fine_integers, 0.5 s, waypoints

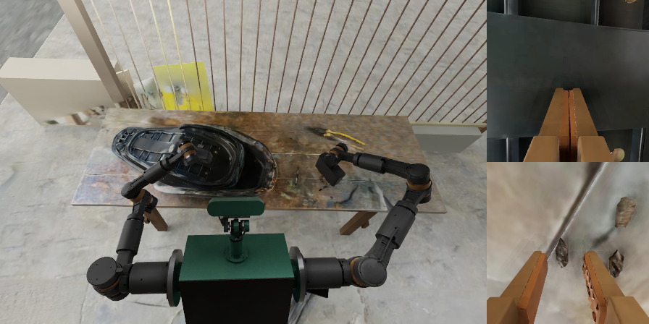R 486 -451 19, 0 0 -100, -88 -47 0, 21. L 561 168 111, 33 -11 -94, -30 -95 0, 0. Camera -139 6 1196, 53 -4 -85, -3 -100 2
48558,-45051,1905,26894,-16215,50,2124,56097,16765,11093,30034,-4565,5356,0

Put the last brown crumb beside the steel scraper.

48558,-45051,4905,26930,-16211,81,2144,56046,16777,11088,30064,-4462,5290,0
